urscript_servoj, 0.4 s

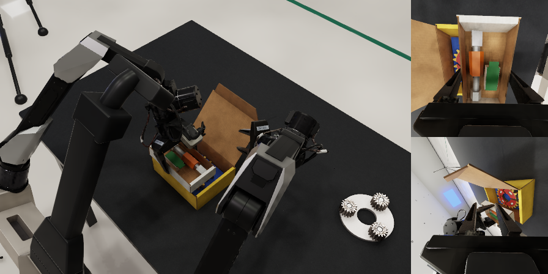R joints 12 102 -98 31 45 51, 425 -101 175, 14 84 -53, -39 -44 -81, 41. L joints -54 108 -101 45 5 45, 299 -2 111, -1 -39 -92, -100 0 1, 88. Camera -106 -516 964, 45 47 -76, 72 -69 0
servoj([0.2179, 1.7837, -1.7126, 0.5491, 0.7934, 0.8973]) # right
rq_move(148) # right
servoj([-0.9409, 1.8910, -1.7617, 0.7857, 0.0939, 0.7833]) # left
rq_move(23) # left

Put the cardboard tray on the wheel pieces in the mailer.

servoj([0.1757, 1.8203, -1.7644, 0.5589, 0.8895, 0.9988]) # right
rq_move(151) # right
servoj([-0.8766, 1.9305, -1.8502, 0.7980, 0.0163, 0.8337]) # left
rq_move(86) # left
